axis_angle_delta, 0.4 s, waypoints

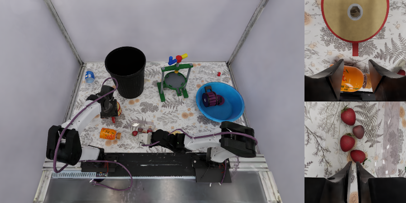R 137 26 64, 42 70 -58, 86 -10 50, 10. L 244 259 87, 33 5 -94, 14 -99 -1, 45. Camera -177 8 961, 51 1 -86, 1 -100 -1

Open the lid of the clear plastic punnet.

right position: 0.5 0.6 1.1; rotation: 0.72 -0.60 -0.35 2.8; gripper: 1.0
left rotation: 0.30 0.94 0.17 0.1; gripper: 4.5
